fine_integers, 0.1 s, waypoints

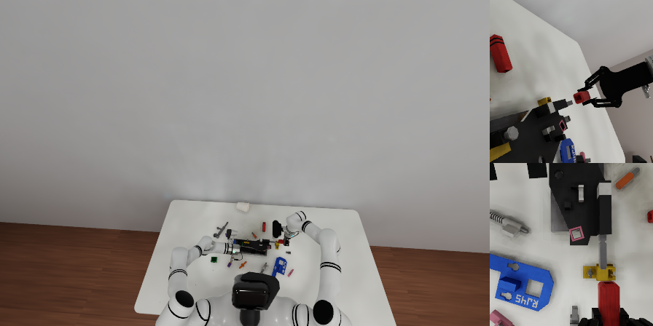R 399 -208 88, 1 2 -100, 100 -6 1, 22. L 319 -50 130, 0 -91 -41, -39 -38 84, 62. Camera -51 22 1338, 66 3 -75, 4 -100 0
39870,-20760,8832,-22864,-21440,-264,2152,31887,-5009,12952,19626,-3995,2583,6200

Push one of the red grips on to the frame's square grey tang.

39470,-20643,7934,-22876,-21315,-257,0,31847,-5014,12931,19613,-3979,2596,6200
